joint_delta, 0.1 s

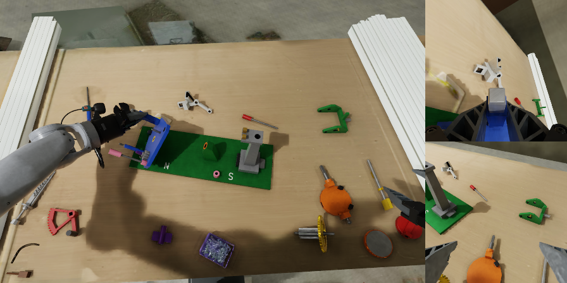R joints 13 56 -9 -128 53 31 51, 252 -398 235, 74 32 -59, 40 -91 1, 82. L joints 19 -26 12 -79 -131 23 -25, 530 195 103, 56 -74 -38, -12 -52 84, 16. Camera 101 15 757, 46 -2 -89, -5 -100 0

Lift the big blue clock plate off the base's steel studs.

L510491500525490511471484
